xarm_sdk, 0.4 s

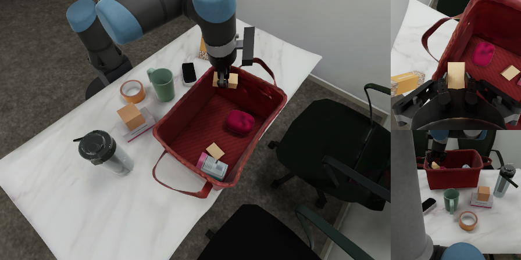R 564 150 165, 3 31 -95, 56 -79 -24, 44. Camera 770 -222 603, -31 33 -89, 74 67 -1
arm.set_servo_cartesian([563.7, 149.7, 165.2, -165.8, -11.1, 32.2])
arm.set_gripper_position(445)

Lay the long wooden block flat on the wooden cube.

arm.set_servo_cartesian([540.0, 106.5, 262.8, -166.0, -11.8, 11.9])
arm.set_gripper_position(46)
